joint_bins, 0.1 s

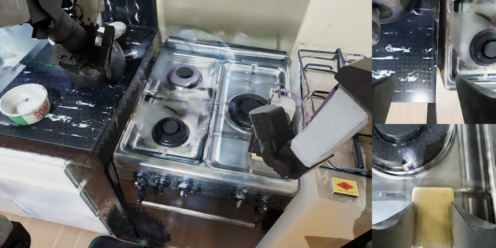R joints 31 114 32 39 33 27, 356 -192 -51, 81 -16 -57, -20 -98 -1, 43. L joints -8 98 83 -41 1 2, 413 252 149, 55 -9 -83, -17 -99 -1, 79. Camera -80 8 548, 64 3 -77, 3 -100 -1

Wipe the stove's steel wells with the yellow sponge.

120 126 122 134 125 122 90 128 128 128 128 128 128 232
